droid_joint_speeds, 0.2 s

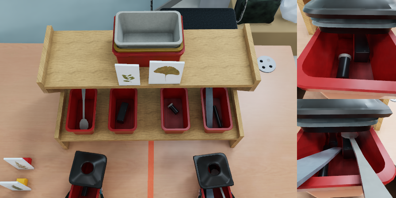R joints -22 8 5 43 -2 12 63, 170 -211 52, 99 8 -15, 8 -100 0, 76. L joints 24 -8 -5 47 2 -10 -60, 177 197 52, 98 -9 -15, -10 -100 -1, 75. Camera 25 -3 1019, 45 0 -90, 0 -100 0

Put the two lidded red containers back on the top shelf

[-0.36, 0.01, 0.04, 0.70, 0.03, 0.07, -0.31, 0.46, 0.39, -0.05, -0.04, 0.75, -0.03, -0.10, 0.38, 0.45]
